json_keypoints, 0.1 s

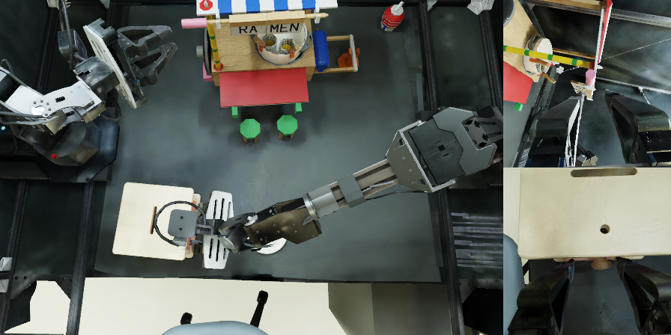R -207 156 69, 4 63 -77, 100 -7 -1, 47. L 88 175 329, 73 -65 -19, 26 2 96, 23. Camera -239 26 818, 22 1 -97, 2 -100 -1
{"right": {"points": [-211.9, 79.6, 161.7, -241.0, 157.9, 69.2, -173.9, 153.4, 68.7]}, "left": {"points": [0.2, 253.1, 351.3, 93.8, 175.0, 349.4, 82.5, 174.1, 308.4]}}

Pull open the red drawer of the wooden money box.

{"right": {"points": [-206.9, 82.5, 149.6, -233.8, 159.3, 55.5, -168.1, 154.3, 55.6]}, "left": {"points": [0.3, 253.1, 351.3, 93.8, 175.1, 349.0, 82.8, 174.3, 308.6]}}
